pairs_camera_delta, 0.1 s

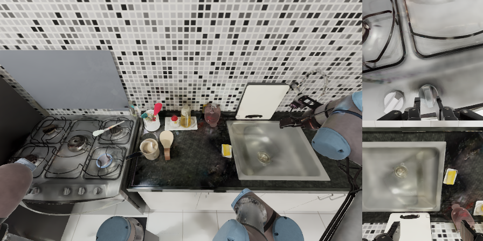R 473 23 694, 0 21 98, -100 -1 0, 87. L -843 384 877, 0 42 91, 97 20 -10, 25. Camera 1006, 0 -63 -78

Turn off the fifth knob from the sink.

R: grip=+1 | L: position x=-6 y=+0 z=+1 rotation rx=+0.0 ry=-5.5 rz=-12.3 grip=-1
